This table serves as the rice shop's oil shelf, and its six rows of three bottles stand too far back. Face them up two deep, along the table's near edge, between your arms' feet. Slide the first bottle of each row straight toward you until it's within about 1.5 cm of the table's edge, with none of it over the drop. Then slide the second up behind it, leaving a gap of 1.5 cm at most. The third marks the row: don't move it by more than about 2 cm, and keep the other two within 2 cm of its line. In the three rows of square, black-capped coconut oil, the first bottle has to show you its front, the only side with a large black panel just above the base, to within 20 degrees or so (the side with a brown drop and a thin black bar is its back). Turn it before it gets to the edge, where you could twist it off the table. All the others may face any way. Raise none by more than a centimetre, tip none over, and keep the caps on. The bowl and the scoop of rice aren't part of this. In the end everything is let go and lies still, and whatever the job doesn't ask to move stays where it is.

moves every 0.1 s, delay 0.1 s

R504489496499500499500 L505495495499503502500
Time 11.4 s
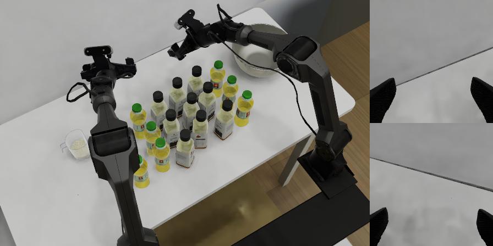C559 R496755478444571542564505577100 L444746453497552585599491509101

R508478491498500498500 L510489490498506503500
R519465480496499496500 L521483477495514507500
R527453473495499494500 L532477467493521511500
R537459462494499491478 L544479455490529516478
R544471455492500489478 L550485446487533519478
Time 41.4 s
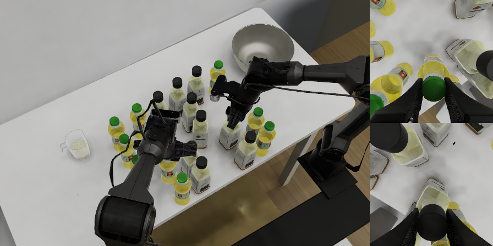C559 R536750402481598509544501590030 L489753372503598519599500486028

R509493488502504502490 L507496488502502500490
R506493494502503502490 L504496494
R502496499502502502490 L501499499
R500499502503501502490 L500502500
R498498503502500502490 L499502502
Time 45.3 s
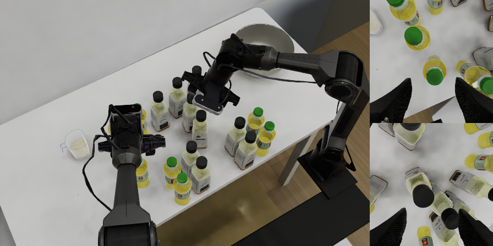C559 R512738405473596499411475538058 L468741370496597524600501509058

R501503497497500498500 L502503498497500499500
R501502498 L501502499
hold
hold
hold
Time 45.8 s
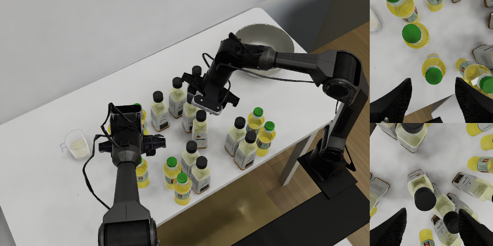C559 R512739405474597496410477538058 L468742370497598521600501509058

hold
R500508498499499498500 L501506500
R499515495497497496500 L502511500
R500526495495496493500 L502520500
R501533496494496491500 L501526501
R502534498494498490500 L500526502
R502532498494500490500 L500525503
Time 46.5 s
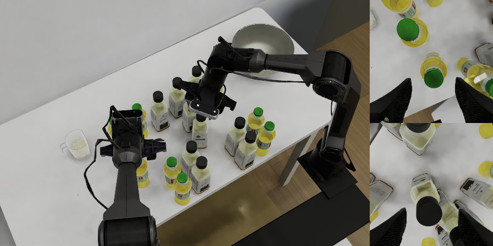C559 R512747403482598490408486536058 L468747369497598520600501509058

R502523499495501493500 L500518503
R501514499497501496500 L501513502
R501506499 L501507501
L501504501
L500502501
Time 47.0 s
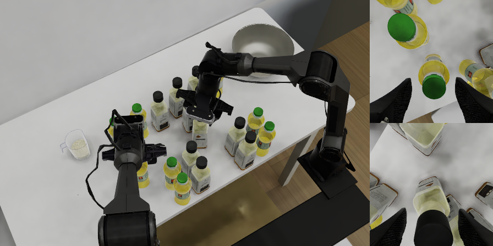C559 R512755403490598485407496537058 L468753369497598520600501509058

L500502501
R506500498499500501483 L500502501501500500483
R511499497499499503483 L500502501501500500483
R510499497500499503460 L500502500501500500460
R505497499501499503460 L500501500500500500460
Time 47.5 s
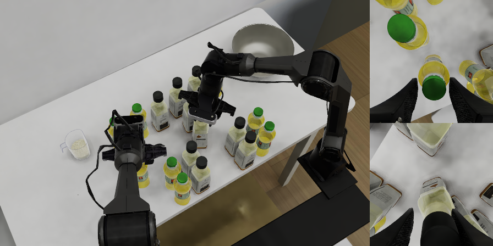C559 R515755402490598484407496537028 L468753369497598521600501509028

R502498500501500502473 L501501500500500500473
R501498500500500501473 L501501500500500500474
R500498500500500501473 L500500500500500500474
R501498500
R502496497 L501499499
R504495494500501501490 L501497499
R503495490499510498490 L503497496500502500490
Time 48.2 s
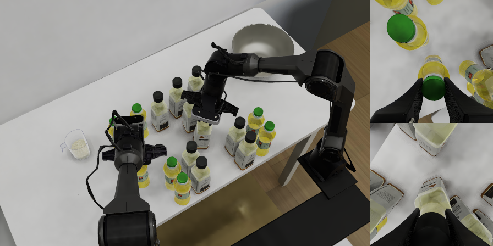C559 R516755402489598484407496537028 L468753370497598521600501509027

R501496487498520496490 L504497493
R501496484498535495490 L506498489500504500490
R504496483499546495490 L507498487500505500490
R507496484500558497490 L509498484500506500490
R508496485501565499490 L511497482500507500490
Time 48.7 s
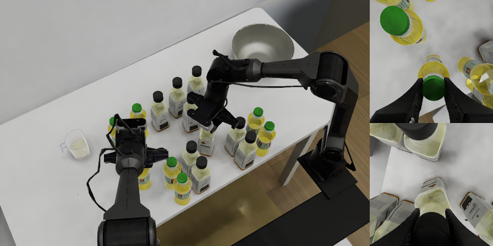C559 R519755395490599486435504576028 L470753366498598522600501505027

R507495486502570501490 L512497480499507499490
R507495487503571502490 L513498478499507499490
R507495488503572502490 L513497478499507500490
R506495489503572503490 L513497477499508500490
R505495491503572503490 L512497478499508500490
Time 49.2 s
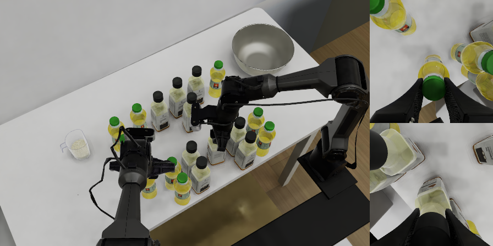C559 R524755387488599504530500596028 L475753359501598522600500495027

R505495491503572503490 L511497479500508500490
R505495493503567502490 L511497480500507500490
R505495495503562501490 L511496481500507500490
R504495495503547500490 L509496483500506500490
R504496493503536500490 L508496484500505500490
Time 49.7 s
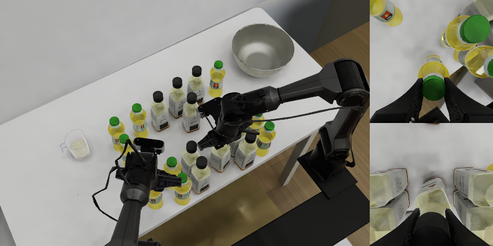C559 R526755383495599515591499541028 L479753352503598521599500486027

R506496491503520500490 L506496487500504500490
R507497489503510500490 L505496489500503500490
R507497489502504500490 L503496492
R509497490 L502496493501502500490
R508496493 L501496495
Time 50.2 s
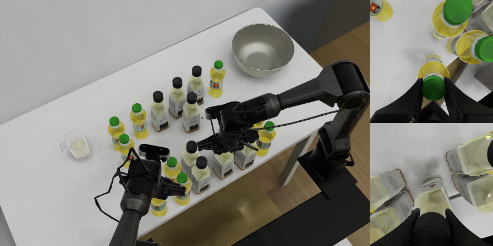C559 R529755378499599516598499517028 L482753347504598520598500481027

R506496496 L500497497
R504499499 L500500498
R502502501 L499503499
R501501502 L499503499
R499499502 L499502499
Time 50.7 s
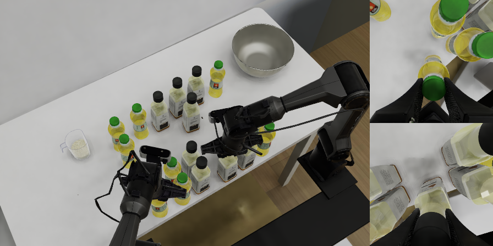C559 R531755376500599516599498516028 L482753347505598521598500480027

R499499502 L499502498
R499499502 L499502498
R499499502 L499502498
R499499502 L499502498
R499499502 L499502499
R499499502 L499502499
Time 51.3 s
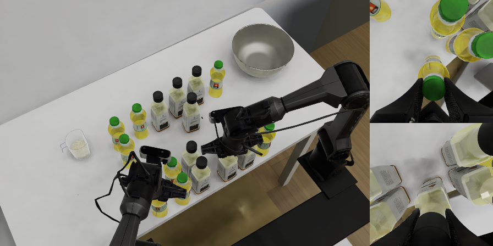C559 R531755376499598517599498517028 L483753347505597522598500480027

L499502499
L499501499
L499501499
L499501499
R499501500500500501505 L499501499500500501532
R499503500 L499500499500500501532
R500503500500500500531 L499492499501500500525
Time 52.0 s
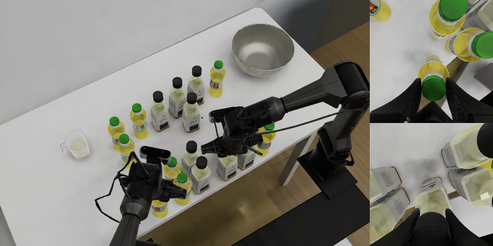C559 R531755376499598518599498517028 L483754346505598521598500480043

R500502500500500500531 L499481502504500500506
R497489505499496503518 L494468508504496500500
R494476510498492506500 L490459515505493500500
R485463524499483509500 L482464526502488500500
R478455534499476511500 L477472533499485501500
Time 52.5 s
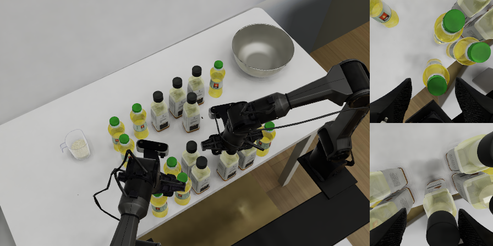C559 R528749380490598517597506525057 L480744351504596528599500487058

R474463543501469507500 L472485540496484501500
R473475547503465502500 L470493544495485500500
R472490549505461498500 L468498546495486500500
R471503550506460495500 L468500548497488500500
R471510548507459495500 L469499548500490500500
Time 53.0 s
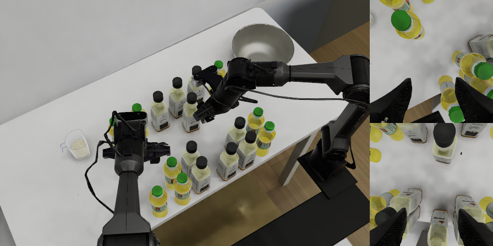C559 R516737401476596514574509567057 L469742368498598519600500509058

R471511546507459496500 L470499548501491500500
R475510539506464497500 L475499541502493501500
R477509532504469498500 L479499535502495501500
R483507521502479499500 L485498524502497501500
R489506512501487500500 L489496516502498500500
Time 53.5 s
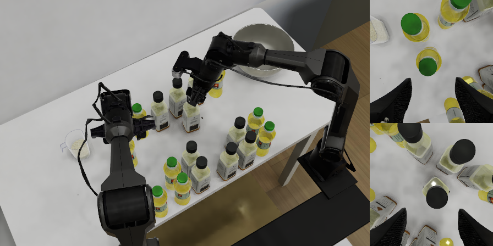C559 R507740418474596512535498594057 L460744384496598519598500518058

R494505504499493500500 L493496509
R496505501498497500500 L496495506
R495504500 L497495505
R496504499 L498496504
R496505499 L498496504
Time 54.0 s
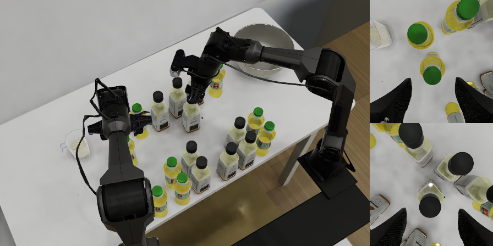C559 R506740419473596511530497595057 L458744385496598519598500519058

R497505499 L498496503
R497504499 L498497503
R498502499 L499498501
hold
hold
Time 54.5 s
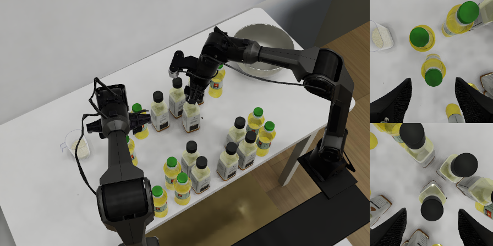C559 R505741419473596509530500595057 L458743386495598521598501519058

hold
R499506501499504499500 L501508500
R499513501499509498500 L502515500
R499520501498514497500 L502524500
R500523500498517497500 L502530499
R502521500499512496500 L502525499
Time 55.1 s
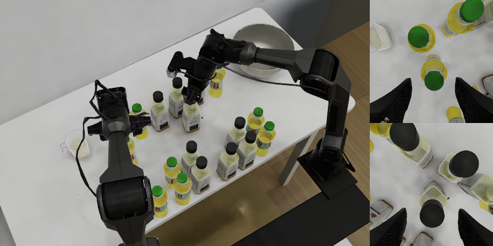C559 R504746419476597509542502591057 L458749386495598520598501519058

R503518499500507496500 L502519499
R503511499501503497500 L502510500
R503507499 L502506500
R503504500 L502504499
R503504500 L502503498
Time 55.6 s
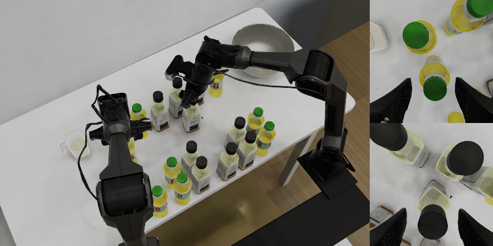C559 R504749419478597510548502588057 L457753386495598521598501519058

R503504499501500498484 L502503498499500500483
R503504499501500498484 L502503498499500500483
R503503499501500498492 L502503499500500500492
R502502500 L501502499
hold
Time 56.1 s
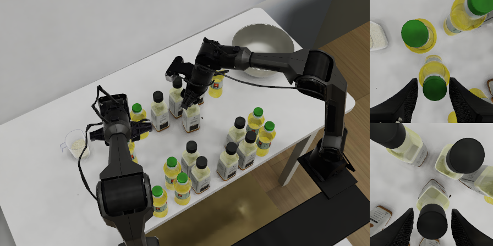C559 R505750419480597511548500588042 L458753386495598520598501519042

hold
R501501500500500500460 L500499500500500500460
R501500499500499500460 L500499500500500500460
R500500500500500500470 L500499500500500500473
R500500500500500500471 L500499500500500500473
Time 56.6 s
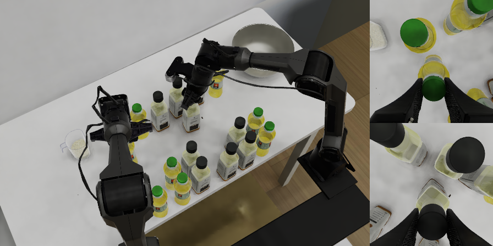C559 R505750419480597511548500588030 L458754386495598520598501519028

R500500500500500500471 L500499500500500500473
R502498497 L502498497
R504497494500499500490 L504496495500501500490
R512497481500496500490 L511496483500504500490
R519497469500495500490 L517497473500506500490
R526497456500493500490 L523497463500509500490
R529497450499492501490 L527496458500510500490
R530496449499491501490 L528496456501511500490
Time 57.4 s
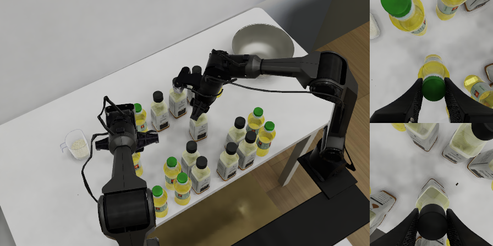C559 R512750409480598510542499591030 L464754376497598520599501513028

R529496450500491501490 L528495457501511500490
R524495457500493502490 L524496463501510500490
R519495464500495502490 L520496469501508500490
R512495477500497502490 L513497479501505500490
R506494486500498503490 L507497487501503500490
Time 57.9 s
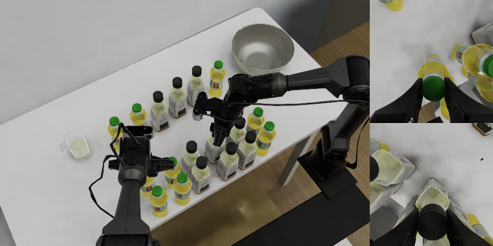C559 R524750389480598507531499595030 L475753359500598520600500498028

R502497494 L503500494
R499500498 L501503497
R498499499 L500502499
R497499499 L499499502
R497499499 L499499502
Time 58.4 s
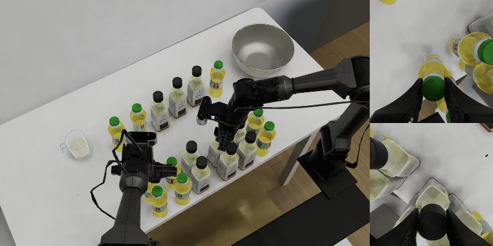C559 R526750388479598507530499595030 L475754357500598520600500497028

R497499499 L499499502
R497499499 L499499502
R497499499 L499499502
R497499500
R497499500
R497499500
hold
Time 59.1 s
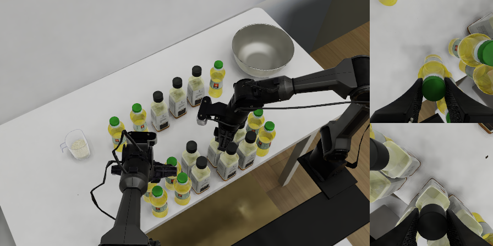C559 R525750388478597507530499596030 L475754358500598521600500497028

hold
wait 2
R500499500500500500529 L500499500500500500531
R500499500500500500529 L500499500500500500531
R500492500500500499523 L497486500503499500525
R501486500 L494474499505497500505
